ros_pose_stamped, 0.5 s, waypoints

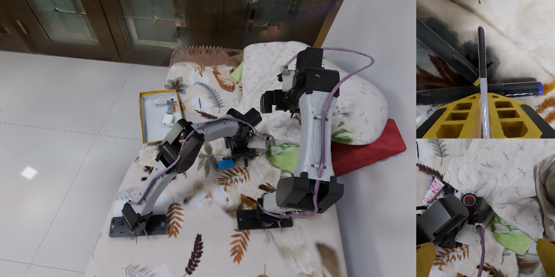R 283 -275 317, 48 -1 -88, -1 -100 0, 94. L 274 -196 26, -4 -29 -95, -99 13 0, 5. Camera -179 -8 868, 54 -3 -84, -5 -100 0
right_pose: {position: {x: 0.2832, y: -0.2753, z: 0.3174}, orientation: {x: 0.969, y: -0.005, z: 0.245, w: 0.001}}
right_gripper: {position: 0.0944}
left_pose: {position: {x: 0.2742, y: -0.1963, z: 0.0263}, orientation: {x: 0.652, y: -0.743, z: 0.098, w: 0.114}}
left_gripper: {position: 0.0049}

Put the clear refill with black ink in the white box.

right_pose: {position: {x: 0.2831, y: -0.2753, z: 0.3174}, orientation: {x: 0.969, y: -0.005, z: 0.245, w: 0.001}}
left_pose: {position: {x: 0.2854, y: -0.1720, z: 0.0790}, orientation: {x: 0.708, y: -0.689, z: 0.101, w: 0.114}}
left_gripper: {position: 0.0000}
